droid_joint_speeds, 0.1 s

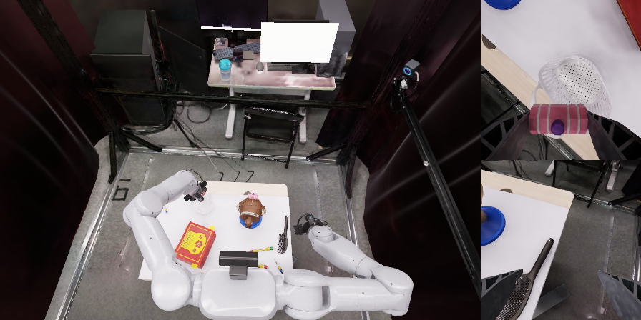R joints -67 -4 24 -116 82 15 -19, 368 -308 202, 57 13 -81, 26 -97 3, 78. L joints -9 -56 55 -71 -8 -17 -28, 518 236 192, 22 -15 -96, -62 74 -26, 52. Camera -105 -16 1518, 54 3 -84, 4 -100 -1

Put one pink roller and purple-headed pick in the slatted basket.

[0.00, 0.00, 0.00, 0.00, 0.00, 0.00, 0.00, 0.00, 0.00, -0.11, 0.14, 0.05, 0.60, -0.26, 0.33, 0.87]
